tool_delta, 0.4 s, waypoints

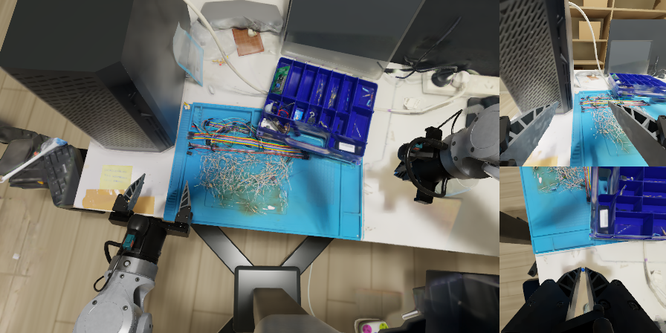R 314 638 165, -18 98 10, 27 -4 96, 6. L -158 608 134, 15 27 95, 99 -1 -16, 83. Camera 743, 1 96 27, 100 -1 0

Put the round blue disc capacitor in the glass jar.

R374538468502480509495 L500500500
